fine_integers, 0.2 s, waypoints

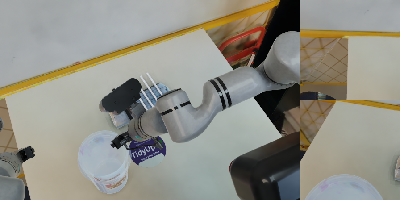R 375 151 190, 40 24 -88, 37 -93 -9, 1. L 396 394 267, 57 2 -82, 3 -100 0, 19. Camera 7 233 973, 48 -22 -85, -41 -91 0
37513,15064,19049,-28440,-5151,-6784,124,39618,39432,26739,-29874,-400,-9420,1872

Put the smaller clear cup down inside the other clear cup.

37508,15063,18410,-28463,-5111,-6746,0,39624,39417,26748,-29872,-398,-9427,1976
